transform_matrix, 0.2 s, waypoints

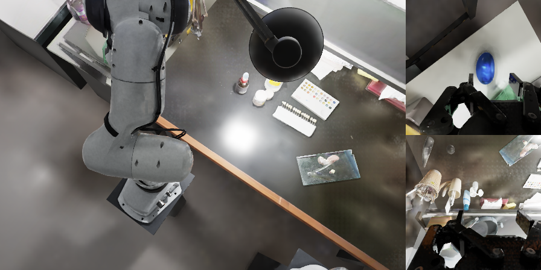R 349 -358 578, 48 -1 -88, 0 100 -1, 88. L 341 700 71, 0 0 -100, -82 57 0, 64. Camera -41 91 1206, 24 17 -96, 57 -82 0
right matrix: -0.878 -0.003 0.479 0.349 -0.008 1.000 -0.009 -0.358 -0.479 -0.012 -0.878 0.578; gripper: 0.088
left matrix: -0.567 -0.824 -0.001 0.341 -0.824 0.567 -0.001 0.700 0.001 0.000 -1.000 0.071; gripper: 0.064

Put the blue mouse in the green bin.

left matrix: -0.567 -0.824 0.001 0.343 -0.824 0.567 0.001 0.700 -0.001 0.000 -1.000 0.054
